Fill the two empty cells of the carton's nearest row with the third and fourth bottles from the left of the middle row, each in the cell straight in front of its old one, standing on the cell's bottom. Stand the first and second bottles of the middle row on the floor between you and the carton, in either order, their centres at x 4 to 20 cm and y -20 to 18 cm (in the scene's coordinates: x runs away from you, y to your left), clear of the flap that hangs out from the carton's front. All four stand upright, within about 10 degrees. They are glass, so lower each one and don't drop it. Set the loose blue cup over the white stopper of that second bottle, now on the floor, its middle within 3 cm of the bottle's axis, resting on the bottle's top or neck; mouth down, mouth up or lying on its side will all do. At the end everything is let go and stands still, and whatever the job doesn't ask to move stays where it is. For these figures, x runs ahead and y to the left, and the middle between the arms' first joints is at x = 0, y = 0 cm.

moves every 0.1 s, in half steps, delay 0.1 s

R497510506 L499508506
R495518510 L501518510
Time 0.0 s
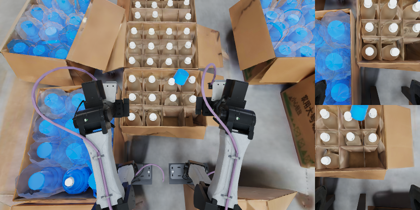C571 R556654308502587550600498498090 L458658306500589546600499502090

R487542523500498500500 L501540524
R482556536 L502558536
R486542535 L500544534502498500500
R488540541506500499500 L499542542506496501500
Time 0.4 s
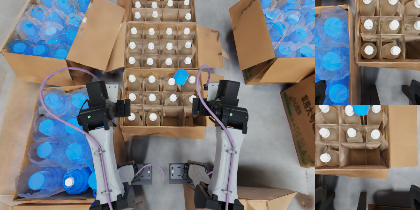C571 R554663310501589546600499501090 L458665308501590543600499501090

R487542549508500499500 L499544550508496501500
R480564554 L500560552506496501500
R485548543 L499544542
R487544547506502501500 L499542546506496501500
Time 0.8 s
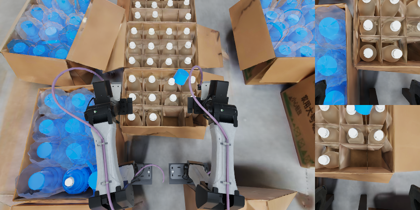C571 R551672314500589545600499502090 L459674313501590543600498502090

R488544551508502501500 L499544550508496503500
R482562554506500501500 L500562554506496503500
R485550543 L499550544
R485546545506500499500 L497546546506496501500
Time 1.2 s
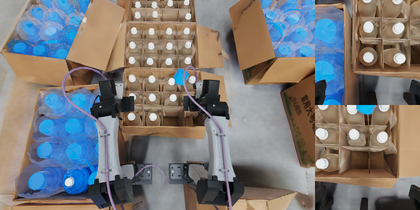C571 R549682320499590545600499503090 L459683318500591542600499503090

R484546551508500499500 L499546550508496501500
R480562554506500501500 L500562554506496501500
R485550543 L501550542
R485548545506500501500 L501548544
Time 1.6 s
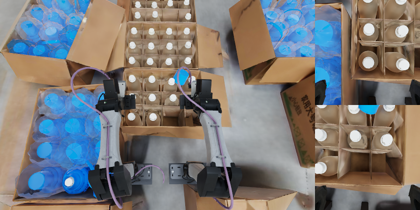C571 R546692325499590544600499505090 L459692324499591542600499504090

R483548548508500499500 L501548548508496501500
R478564554506500501500 L502564555506496501500
R484552540 L502552540
R485550543506500501500 L499550542
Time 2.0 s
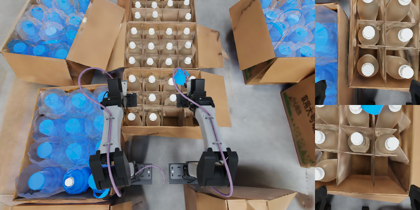C571 R543701331498590544600499506090 L459701329499591542600499505090

R483548546508500501500 L499548546506498501500
R478566552 L502564553
R482554538 L504554539
R484552540504500500500 L504552539504496500500
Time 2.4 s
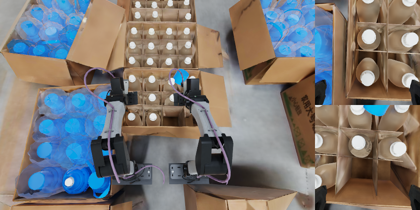C571 R541711336497590544600499507090 L459710335499591542600499505090

R483550546 L501552544506496503500
R478566554504498500500 L500566552504496502500
R481548542 L502552538
R481542548506500501500 L501546542506496501500
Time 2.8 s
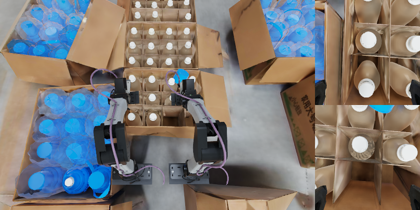C571 R538722340497591541600499509090 L460720339498591540600499506090

R480536558510500501500 L501538550510496501500
R477546564510500501500 L500546556508496501500
R480542550508500501500 L501540546506498501500
R483532544508500501500 L501528544508498501500
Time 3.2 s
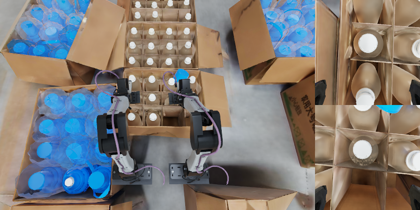C571 R536731345496591541600500510090 L460729343498592540600499507090

R485520545508500501500 L501518542508498501500
R485518545508500501500 L501518542508498501500
R488520537506500501500 L502520536506498501500
R489518529 L501518528
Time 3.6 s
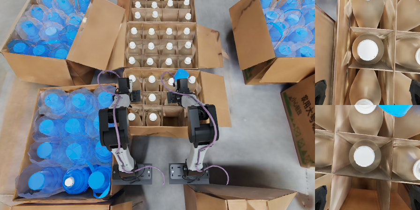C571 R534736349496591542599500511090 L460734347498591541600499508090

R489516525 L501514526
R491508523 L502506522
R491506523 L502506522
R491508523 L502510522
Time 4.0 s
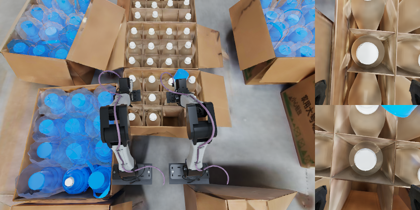C571 R533739350496591542599500511090 L460736349498591541600499508090

R491512525 L502514522
R492512521 L502514520
R492508517 L502508518
R494502515 L502502516
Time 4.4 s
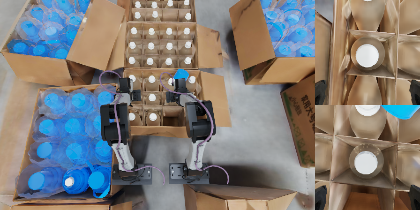C571 R533741352496591542599500511090 L460738350498591541600499508090

R494498515 L502500516
R494498515 L502500514
R495500513 L502500514
R495500512 L503502510
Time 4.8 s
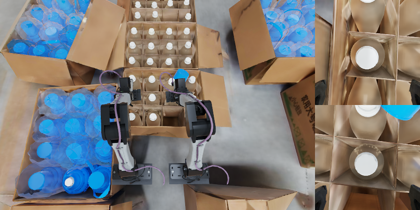C571 R532741352496590543599500511090 L460738351497591542600499508090

R497502506 L501502506
hold
hold
hold
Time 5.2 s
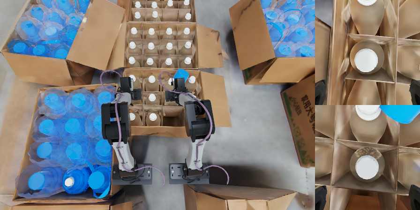C571 R532741354496590544599500510090 L460738352497590543600499508090

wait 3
R500510502 L498510502
R499520506 L497520506
R497546514 L496546518
R496566522 L495566526
R496554520 L495554524
R496554518 L494554519
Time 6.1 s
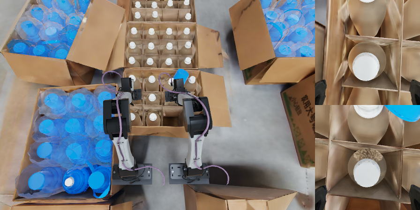C571 R532749355496591542599500510090 L460746355497591541600499509090

R496546518 L494544521
R496546522 L493544525
R496544516 L494542517
R497536510 L495536510
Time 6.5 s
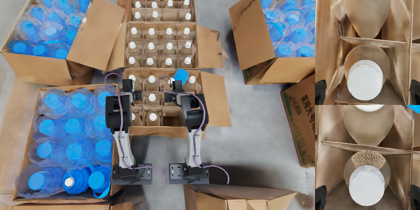C571 R531758357496590542599499510090 L460755357497591542600499509090

R497526508 L495528508
R497522506 L495522506
R498520504 L498520504
R500518502 L498518502
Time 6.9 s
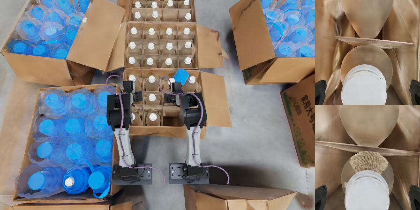C571 R531763358496590543599500510090 L460760358497591542600499509090

R500518502 L498518502
R500518500 L496518502
R500516500 L496516500
R500512498500500500460 L496512500500500500460
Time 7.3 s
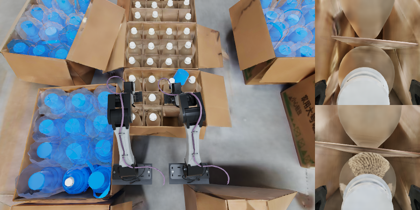C571 R531766359496590544599500510090 L460763358497590543600499509090

R500506498500500500460 L496506498500500500460
R500502500500500500460 L496502500500500500460
R500502500500500500460 L498502500500500500460
R500502500500500500460 L498502498500500500460
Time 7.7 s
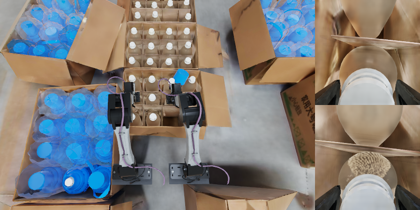C571 R531767358496590543599499510059 L459764358496590542600500509059

R500502500500500500460 L498502498500500500460
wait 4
R500492500 L500490500
R500484502 L500478502502500500490
R500466502502498500490 L500442504
R500446504 L499408506506500501490
R500420504504498500490 L499366506
R499394506 L499326510506500501490
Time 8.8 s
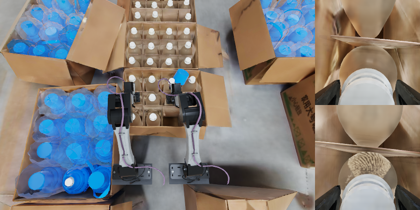C571 R531767358496590543599499510059 L460762357497591541600500509059

R499396510508498501490 L500348516508500501490
R498376516510498501490 L498344516508500501490
R498366518510498501490 L498342518510500501490
R498350518510498501490 L498320518510500501490
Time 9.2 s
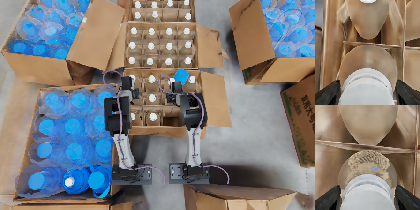C571 R531759357496591541599499510059 L460747357497592540600500509059

R498368518512498501490 L498338522512500501490
R498364520512498501490 L498326522514500502490
R498360520512498501490 L498322520514500502490
R498378522512500501490 L498350518514500502490
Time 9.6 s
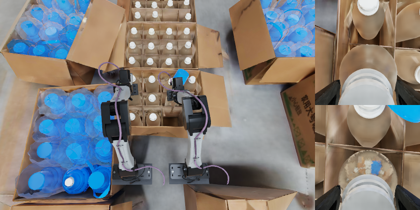C571 R531748357496592540599499510059 L460732357497592538600500509059

R498360522514500502490 L498330518516500502490
R498382522514498502490 L498360516516500502490
R498366522516498502490 L498338516516500502490
R497350524516498502490 L498316516518500502490
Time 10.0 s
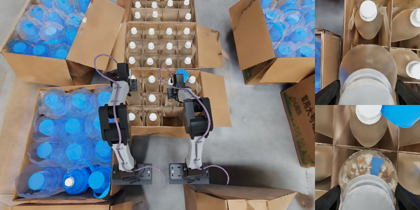C571 R531740357497592539599499510059 L459720358497593537600500509059

R497362524516498502490 L498334514518500502490
R497348524518498502490 L499316510520500502490
R498374522518498502490 L499350506520500502490
R498360520516498502490 L499330506520500502490
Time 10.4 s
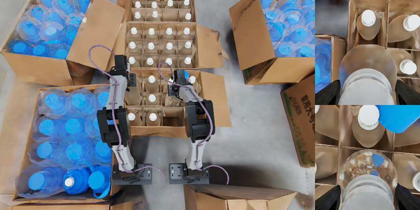C571 R531731357497592538599499510059 L459707359497593536600500509059

R498376522518498502490 L500356504520500502490
R498354522520498502490 L500330504520500502490
R498338518520498502490 L500316504520500502490
R498350520520500502490 L498338502520500502490
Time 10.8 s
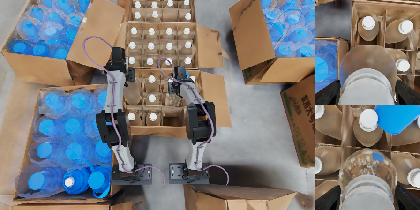C571 R531724357497593537599499510059 L459693360497593537600500509059

R498338518522500502490 L501344488518502502490
R498334514522498502490 L505364468510504501490
R499354512520498502490 L506392460
R499354512522498502490 L512416441504510500490
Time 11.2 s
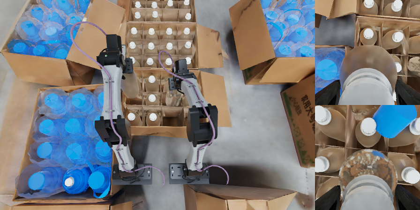C571 R531713359497593537599499510059 L459674361496590542600500509059

R499356510522498502490 L517446421504516500490
R499352510522498502490 L523448400504520500490
R499360510522498502490 L521426416514518500490
R499358508522498502490 L522408426524518501490
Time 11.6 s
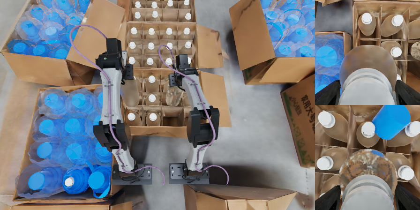C571 R531705359497593536599499510059 L461675349499594533600500504059

R499358506522498502490 L524412430528520501490
R499350506522498502490 L527428418524522501490
R499364506522498502490 L521438432520520498490
R501376494522498502490 L521442432520520498490
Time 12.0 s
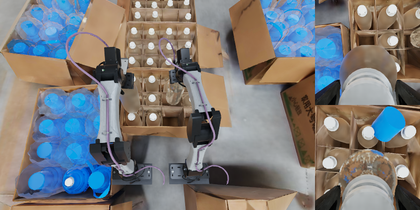C571 R531695360497593537599499510059 L463671337501594535600500496059

R500390482520498502490 L524444430520522498490
R501390472520500502490 L529448417520524498490
R501386474520500502490 L526444430520520498490
R501386470522498502490 L526446426518520498490
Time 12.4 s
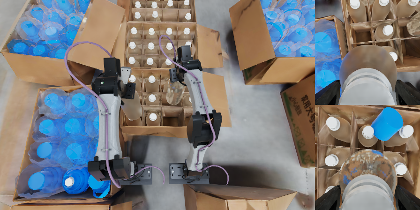C571 R531691358497593536599499510059 L466670326505593535599499488059

R502392464522498502490 L526452424516522498490
R501400456520498502490 L528460410514524498490
R501412458520498502490 L526462422514520498490
R501424454518498502490 L529464419512520497490
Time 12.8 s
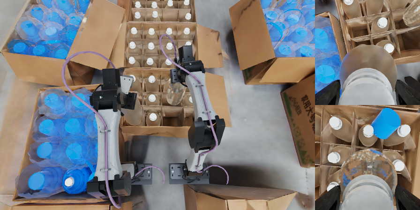C571 R531685354497593537599499511059 L468668315508593537598500480059

R501434452516500502490 L529466417512522497490
R502438448518500502490 L530470409513524495490
R502434460520500502490 L526470422511520495490
R502432462522500502490 L529472419511522495490
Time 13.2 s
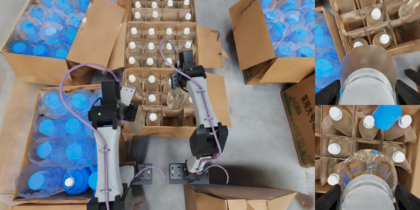C571 R532686346497594535599499511059 L470666303510592537596500472059

R502432466524500503490 L531478417511522495490
R503438458522500502490 L534482407511524495490
R502438466522500502490 L529482419509520495490
R502440466520500502490 L530498423507522495490
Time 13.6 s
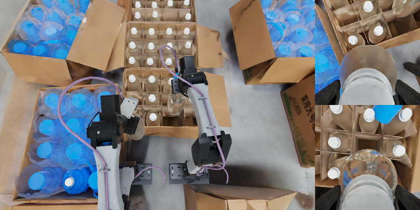C571 R532685340497594535599499511059 L473665291513592536594500465059

R502442466522500502490 L530518427507522495490
R502446460520500502490 L532530425507522495490
R502446466520500502490 L529518437509520495490
R501446472520500502490 L525518458511516493490
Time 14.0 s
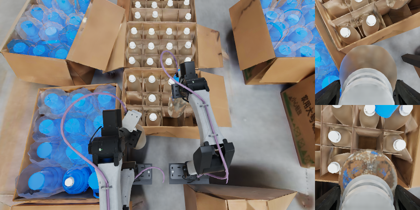C571 R532685334497594535599499511059 L475670280516593534591500458059

R501448476520500502490 L520522478511512493490
R502452478520500502490 L517526488511510493490
R502450480520500502490 L517518494513508493490
R502450486520500502490 L516508502517508494490
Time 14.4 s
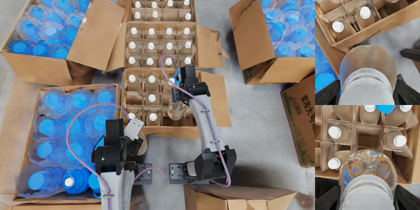C571 R532685329497594535599499511059 L476677274517593531589499455059

R501450490520500502490 L515502506517508494490
R501450494520500502490 L515494508517508494490
R501452492520500502490 L515494508515508494490
R501452490520500502490 L515496506515506494490
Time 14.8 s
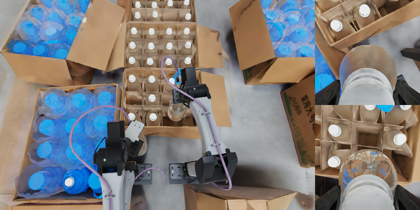C571 R533684328497594535599499511059 L476680274517593532589499455059

R500452486518500502490 L515500506515506494490
R500452486518500502490 L516500504515506494490
R501452490518502502490 L513494505515506494490
R501454492518502502490 L513488507515504494490
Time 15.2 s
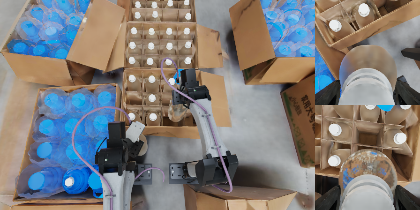C571 R532684326497594535599499512059 L477683273517593532589499454059

R503456494518502502490 L513484507515504494490
R501456494518500502490 L513482507515504494490
R500454496518500502490 L513484505515506494490
R500456500518500502490 L513484505513506493490
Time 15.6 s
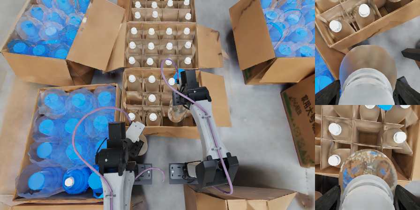C571 R533683325497593536599499511059 L477683274517593533589500454059

R500466502514500502490 L512486505511504493490
R499482506508500501490 L510490505509504495490
R499494508 L506494505504502496490
R499498508 L502496504
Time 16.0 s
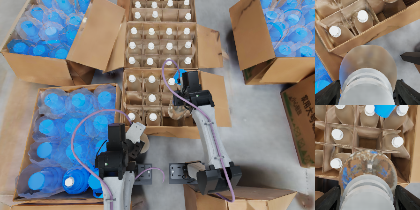C571 R533679325497591542599499511059 L478681274520591536588499452059

R499498506
R499498506
R499498506
R499500506
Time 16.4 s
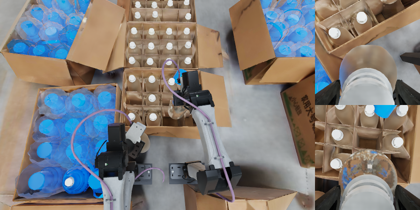C571 R533679325497591542599499511059 L479681274521591537587499451059

R500500504
hold
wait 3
R500512502 L500506500500504500490
R500522502 L500512500502508500490
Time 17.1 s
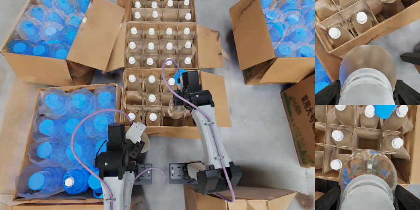C571 R533678325496590542599499511059 L479681274521591537587499451059

R500544502496500500490 L502532500500518500490
R500568498492500499490 L502554498500530500490
R501586494490500499490 L505574494498542500490
R501592492490500499490 L507584495500550500490
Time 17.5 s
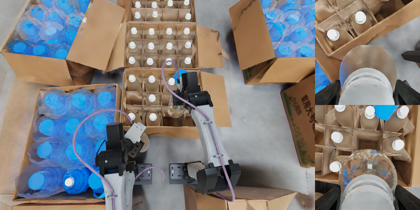C571 R532683326496590543599499511059 L478686275523591535584500445059

R501596494492500499490 L511580495500556500490
R500596498 L512576497502556498490
R500584500 L512558497504548498490
R500586500 L512554497504544496490
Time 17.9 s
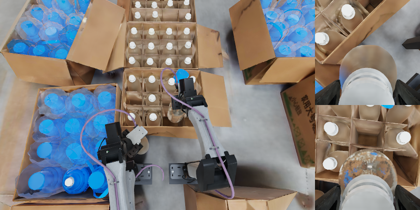C571 R533697325497592539599499511059 L477699274529592527569499428059

R500588502 L515552494502542496490
R500596502 L515556490501542494490
R500574500 L516542486497530494490
R500576496 L516552484497528494490
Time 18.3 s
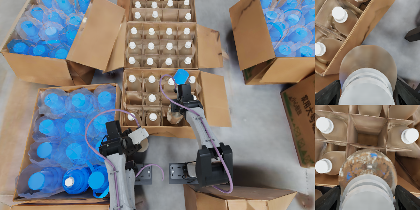C571 R533710325497592539599499511059 L477707276533592523555502416059

R500578496 L516566482497526494490
R500594496 L516586480495528493490
R501576492 L514564479495522493490
R501574490 L514564481495514491490
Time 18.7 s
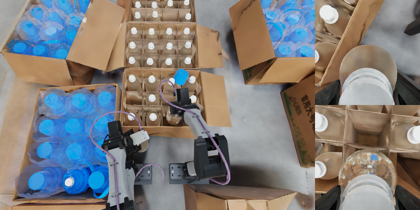C571 R533721326497592539599499511059 L477717276535592518544501410059

R501572492 L514570483497508492490
R500584496 L514584485499506492490
R501572490 L516566484497504494490
R503574486 L514564483497502494490
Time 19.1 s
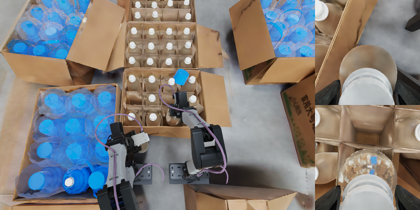C571 R532731326497592540599499511059 L477729276536592517540501408058

R503574486 L514570485497502494490
R501562490 L511560487497500494490
R502572486 L514566483497502494490
R504578482 L514570483497502494490
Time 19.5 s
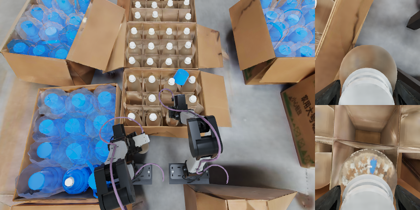C571 R532741327497592540599499511059 L477739275536592516539501408058

R504592482 L514584483497502494490
R504592478 L514580483499500494490
R504570478 L514558485501500494490
R504554480 L511544491503500494490
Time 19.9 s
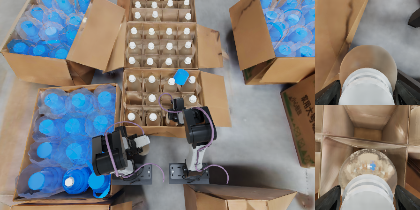C571 R532753326497592539599499511059 L478752274537592514539498408058

R502542484 L513536491503500494490
R504540484 L514534485501500494490
R504534478 L516522478497500494490
R505532474 L519518472493500491490
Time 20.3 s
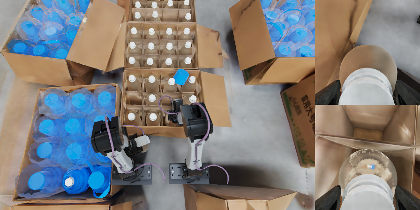C571 R532759327497591541599499511059 L477759277536592518539503408058

R505530474 L520516466489500491490
R505532474 L520518464487500491490
R505530474 L523514458487500491490
R505528474 L523512456485500490490
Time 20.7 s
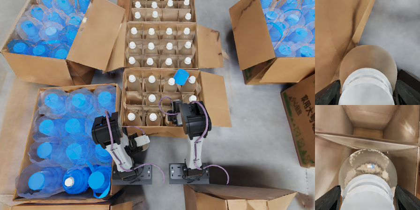C571 R532762327497591541599499511059 L476762279535591520539506408058

R505528476 L521514454485500490490
R504528478 L521514456485500488490
R504522478 L523510452485500488490
R504516478 L523502454485500490490
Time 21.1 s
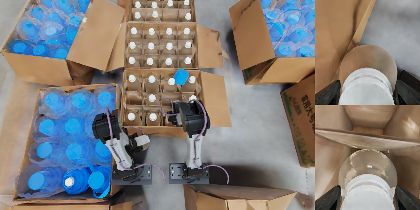C571 R532764327497591541599499511059 L476765280535591521539506408058

R504512478 L523498452485500490490
R504512478 L523498452485500490490
R504512478 L521498452485500490490
R505512476 L523498452485500490490
